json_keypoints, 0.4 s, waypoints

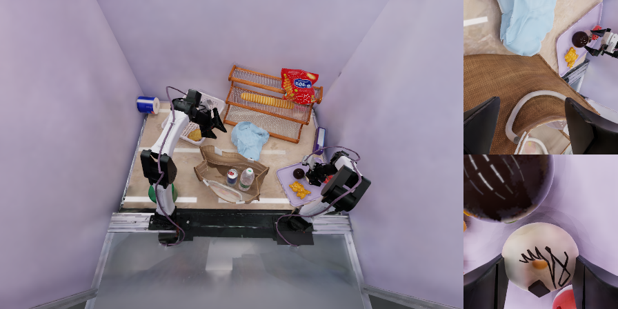R 239 -445 21, 18 32 -93, 86 -51 -1, 56. L 386 77 228, 16 -68 -71, 7 -71 70, 63. Camera -108 49 967, 45 -4 -89, 0 -100 5
{"right": {"points": [216.9, -483.4, 132.6, 205.8, -425.4, 21.5, 271.2, -464.1, 20.7]}, "left": {"points": [366.0, 159.1, 313.1, 388.5, 47.5, 256.7, 382.9, 107.0, 198.5]}}

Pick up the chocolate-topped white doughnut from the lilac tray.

{"right": {"points": [217.3, -483.6, 172.6, 210.0, -428.3, 61.4, 267.0, -461.2, 60.8]}, "left": {"points": [337.6, 175.1, 325.1, 379.6, 59.0, 295.2, 383.7, 107.5, 227.9]}}
